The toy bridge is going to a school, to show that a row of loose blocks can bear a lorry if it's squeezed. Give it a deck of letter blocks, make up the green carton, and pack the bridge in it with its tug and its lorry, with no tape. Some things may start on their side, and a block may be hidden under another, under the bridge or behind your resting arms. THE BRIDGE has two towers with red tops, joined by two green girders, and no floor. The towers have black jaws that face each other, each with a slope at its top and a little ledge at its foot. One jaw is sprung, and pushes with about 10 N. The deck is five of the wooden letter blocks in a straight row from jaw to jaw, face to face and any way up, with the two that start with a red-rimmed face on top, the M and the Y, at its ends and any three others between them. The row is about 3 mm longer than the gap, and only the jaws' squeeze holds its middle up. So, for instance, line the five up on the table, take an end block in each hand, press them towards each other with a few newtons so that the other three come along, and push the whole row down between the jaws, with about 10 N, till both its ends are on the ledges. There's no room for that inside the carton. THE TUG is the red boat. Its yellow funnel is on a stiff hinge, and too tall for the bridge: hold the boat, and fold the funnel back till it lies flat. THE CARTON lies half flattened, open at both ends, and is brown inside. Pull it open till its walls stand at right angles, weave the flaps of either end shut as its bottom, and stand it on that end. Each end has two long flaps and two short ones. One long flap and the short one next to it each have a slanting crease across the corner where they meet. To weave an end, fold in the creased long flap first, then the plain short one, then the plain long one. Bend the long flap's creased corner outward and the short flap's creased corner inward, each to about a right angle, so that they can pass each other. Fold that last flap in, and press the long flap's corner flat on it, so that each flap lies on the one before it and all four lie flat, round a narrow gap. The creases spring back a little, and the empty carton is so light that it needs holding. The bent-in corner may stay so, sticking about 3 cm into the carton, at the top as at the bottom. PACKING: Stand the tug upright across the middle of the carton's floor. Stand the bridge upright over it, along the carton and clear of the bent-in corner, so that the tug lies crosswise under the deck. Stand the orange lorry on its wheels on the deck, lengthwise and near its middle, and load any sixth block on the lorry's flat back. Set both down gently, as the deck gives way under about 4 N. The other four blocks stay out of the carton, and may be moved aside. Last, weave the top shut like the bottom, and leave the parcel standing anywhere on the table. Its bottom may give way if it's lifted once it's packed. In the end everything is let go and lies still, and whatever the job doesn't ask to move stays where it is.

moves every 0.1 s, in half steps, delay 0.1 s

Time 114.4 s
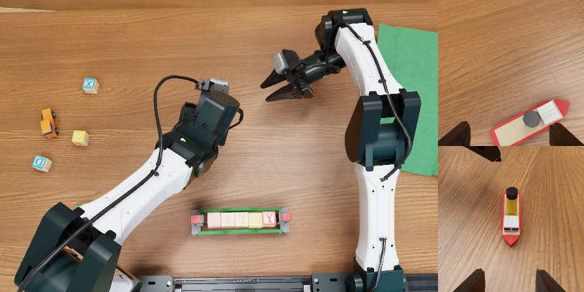C571 R524693349415547476472498596030 L490689337499571570596520481049

L501492502479554499500
L502502499479556497505
L503512496478558495505
L503514496482560491500
L503516496484560490500
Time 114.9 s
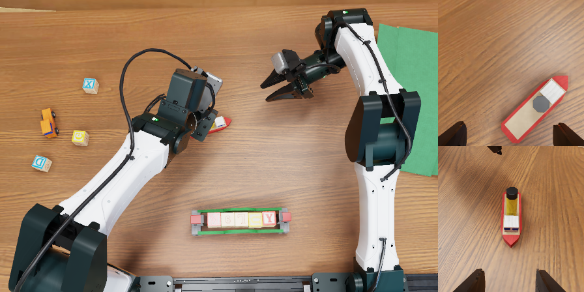C571 R524693349415547476472498596030 L485691339519581555584515448053

L504514494489560486500
L507508496493560481500
L505510496498558477500
L506510495500558473500
L507512492504556471500
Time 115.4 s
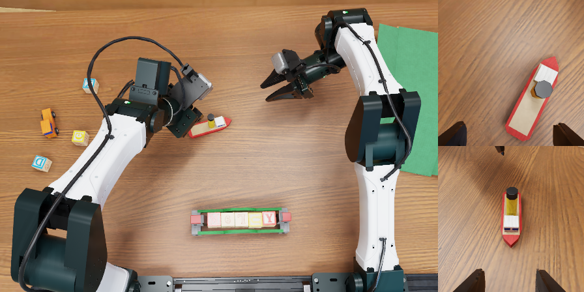C571 R524693349415547476472498596030 L482694339542581541565505424053

L507512492509554469500
L508524480509552464505
L508536471508548463505
R473502486 L511536468509542464500
R447504473500498500500 L512534465510538466500
